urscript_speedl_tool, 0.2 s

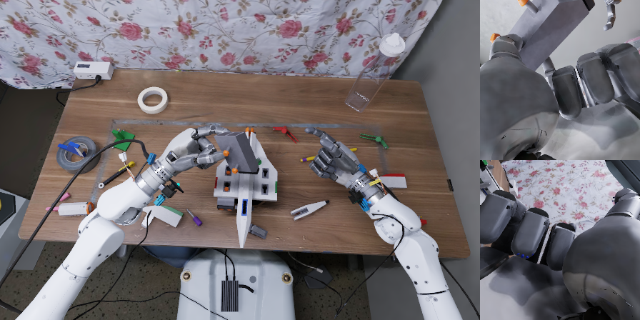R 194 621 353, -84 -52 16, 24 -61 -75, 66, tips -47 -130 235, -44 -209 237, -13 -144 135, 8 -147 132, 28 -154 129. L -22 536 284, 93 -24 -29, 35 24 91, 33, tips -61 145 225, -61 189 226, -25 147 126, -5 154 128, 13 161 121. Camera 947, 1 90 43, 100 -1 0

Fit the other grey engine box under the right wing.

speedl(in_tool([0.189, 0.043, 0.125, -0.70, -0.30, 0.94]), a=5) # right
rq_move(67) # right
set_thumb([0.000, 0.000, 0.000]) # right
set_index([0.000, 0.000, 0.000]) # right
set_middle([0.000, 0.000, 0.000]) # right
set_ring([0.000, 0.000, 0.000]) # right
set_little([0.000, 0.000, 0.000]) # right
speedl(in_tool([0.000, 0.000, 0.000, 0.00, 0.00, 0.00]), a=5) # left
rq_move(255) # left
set_thumb([0.000, 0.000, 0.000]) # left
set_index([0.000, 0.000, 0.000]) # left
set_middle([0.000, 0.000, 0.000]) # left
set_ring([0.000, 0.000, 0.000]) # left
set_little([0.000, 0.000, 0.000]) # left
